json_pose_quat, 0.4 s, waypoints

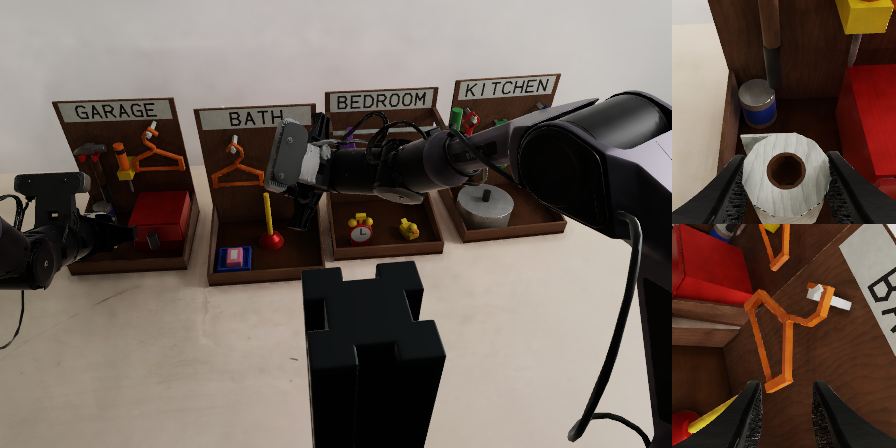R 482 37 156, 61 69 -40, 72 -26 65, 27. L 477 321 70, 87 1 -50, 1 -100 0, 42. Camera -132 -8 579, 76 -5 -65, -7 -100 0
{"right": {"position": [0.482, 0.037, 0.156], "rotation": [0.016, -0.574, -0.608, -0.548], "gripper": 0.027}, "left": {"position": [0.477, 0.321, 0.070], "rotation": [0.002, -0.865, -0.004, -0.501], "gripper": 0.042}}

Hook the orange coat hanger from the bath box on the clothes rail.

{"right": {"position": [0.510, 0.076, 0.146], "rotation": [0.015, -0.576, -0.598, -0.558], "gripper": 0.028}, "left": {"gripper": 0.030}}
